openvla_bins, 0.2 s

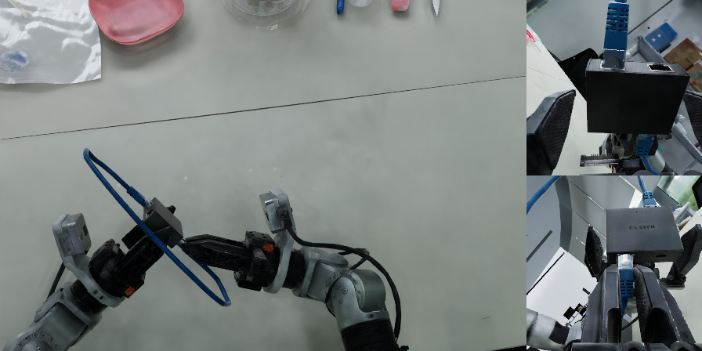R -83 81 657, -94 -25 -24, -19 -19 96, 10. L -112 55 661, 73 -68 -6, 13 23 -97, 77. Camera 758, 1 -43 -90

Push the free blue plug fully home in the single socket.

128 128 129 127 131 127 0 121 132 129 128 127 127 233
